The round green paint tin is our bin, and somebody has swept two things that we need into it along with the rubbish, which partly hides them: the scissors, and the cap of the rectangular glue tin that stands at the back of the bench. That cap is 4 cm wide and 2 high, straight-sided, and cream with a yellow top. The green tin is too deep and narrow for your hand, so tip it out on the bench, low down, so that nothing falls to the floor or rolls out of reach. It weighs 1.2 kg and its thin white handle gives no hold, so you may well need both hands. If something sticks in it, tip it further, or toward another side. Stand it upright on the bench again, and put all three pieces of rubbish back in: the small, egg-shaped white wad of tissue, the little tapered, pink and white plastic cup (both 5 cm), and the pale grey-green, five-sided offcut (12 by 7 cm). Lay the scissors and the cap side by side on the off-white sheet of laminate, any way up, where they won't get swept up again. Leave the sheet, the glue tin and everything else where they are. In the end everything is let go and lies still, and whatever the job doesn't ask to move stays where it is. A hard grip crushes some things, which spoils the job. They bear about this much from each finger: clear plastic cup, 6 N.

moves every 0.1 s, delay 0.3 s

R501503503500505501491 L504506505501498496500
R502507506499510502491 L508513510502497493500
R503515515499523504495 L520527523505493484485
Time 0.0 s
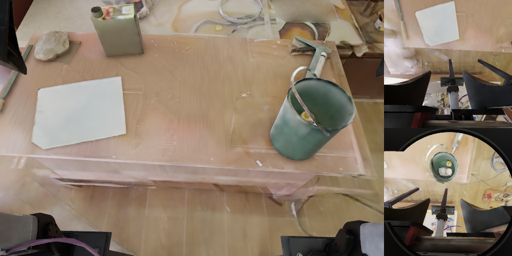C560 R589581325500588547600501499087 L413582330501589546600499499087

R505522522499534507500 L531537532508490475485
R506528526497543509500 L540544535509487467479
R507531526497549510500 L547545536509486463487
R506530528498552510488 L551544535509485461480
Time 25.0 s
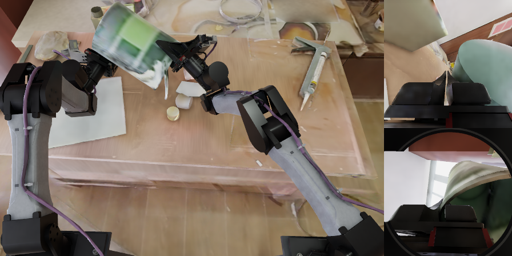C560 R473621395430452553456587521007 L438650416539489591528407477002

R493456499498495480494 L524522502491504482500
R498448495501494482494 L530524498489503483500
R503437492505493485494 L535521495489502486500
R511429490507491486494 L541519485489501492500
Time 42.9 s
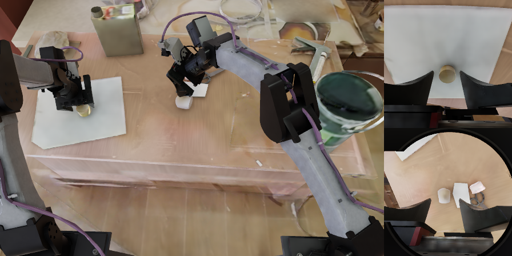C560 R489665386439576523536501593081 L399684380491589544598499521072

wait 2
R500507498 L501492499
R499515497500499500500 L501484499
R500534492499497499500 L500463500
R500549489498495499500 L500441503
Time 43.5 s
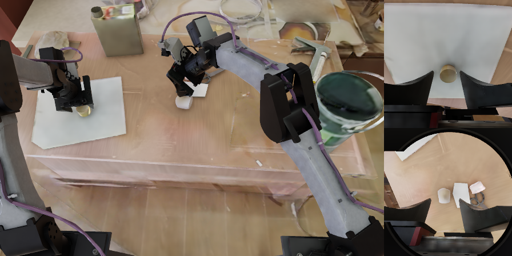C560 R489665387439576523536501593081 L398685379491590543598500522072

R501551488497495499500 L499425508508500502500
R503550487496497498500 L497417512514500503500
R503536490497498498500 L499433507513500503500
R501522493 L501454498508500502500
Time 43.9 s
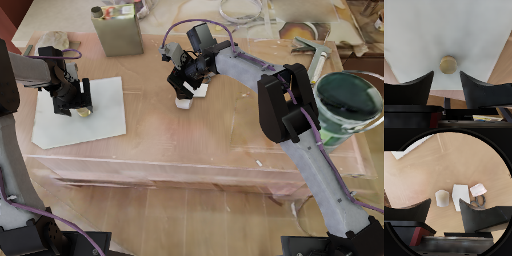C560 R488672387437574524534499594081 L399680374492593536598500522072

R498512497 L502476496503500501500
R497510499 L501485498
R497509499 L500485501
R497504500 L501484502503500500500
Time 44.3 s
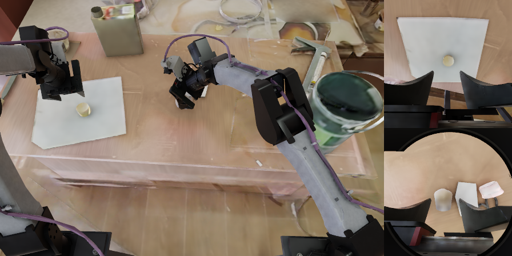C560 R489681385438575521533500595081 L399663376490588546598500522072

R496498500500500501488 L500484502503500500500
R496496501501500501488 L500485502503500500500
R496498500501500501493 L500489503
R497498500 L501495501
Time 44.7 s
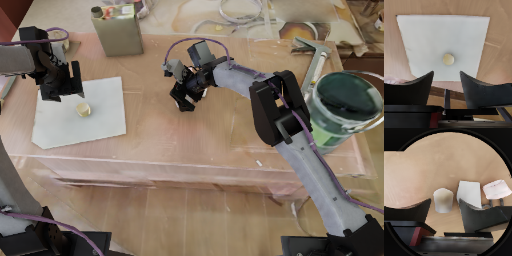C560 R489684385439576520533502595078 L399663375490588546598500522072

R497498500
hold
R500499500500500500460
R500499500500500500460
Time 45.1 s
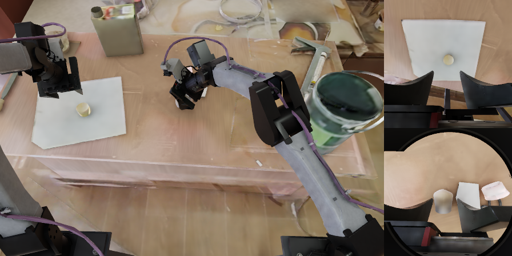C560 R489684385438576520532501595069 L399659376490587548598500522072

R500499500500500500475
R500499500500500500488
R500499500500500500488
R500499500500500500488
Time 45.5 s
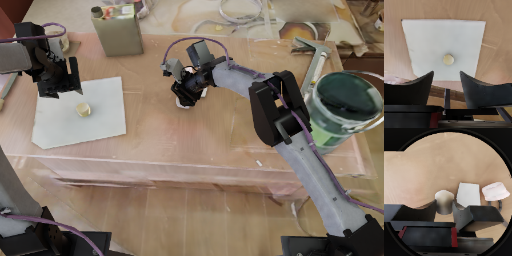C560 R488684385438576520532501595040 L399659376490587548598500522072

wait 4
R500491500
R500482500
R503459500500501500490
R504436502501503501490
R516419502502511501490
R530414500503520501490
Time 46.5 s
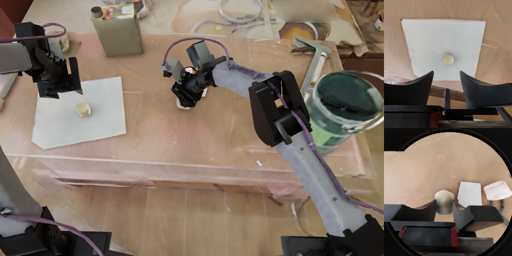C560 R489685383439577518532503595040 L399659376490587548598500522072

R547424494501529499490
R560439490498536497490
R571451489495540496490
R576456490494542495490
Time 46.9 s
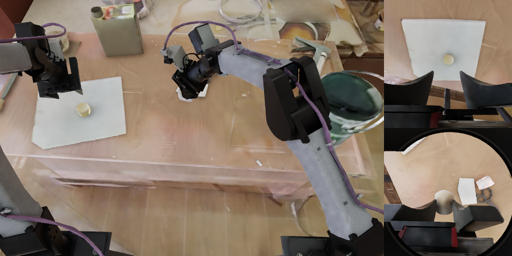C560 R492664380441577523539503592040 L399659376490587548598500522072

R575454491495543496490
R574452489496543496490
R573451487497543496490
R573451486497543496490
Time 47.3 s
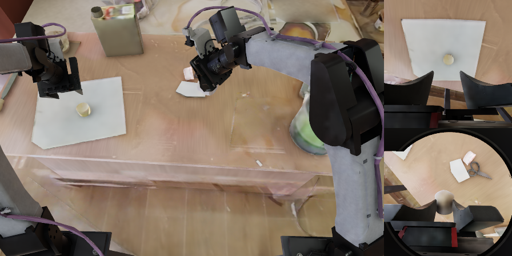C560 R510648374454581537568505573040 L399659376490587548598500522072

R574453486497543495490
R574454486497543495490
R575457485498541495490
R574455488501539496490
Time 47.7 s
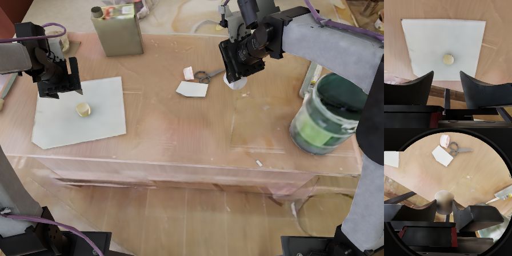C560 R530632367474585546590505543040 L399659376490587548598500522072

R575456489504532497490
R577460489506526497490
R580471484506518497490
R582486476503511497490
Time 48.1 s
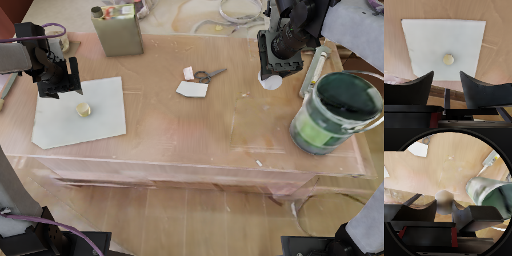C560 R551622359496590543600502507040 L399659376490587548598500522072

R578501472500505497490
R570508474
R545523481499497498490
R525536487499496498490
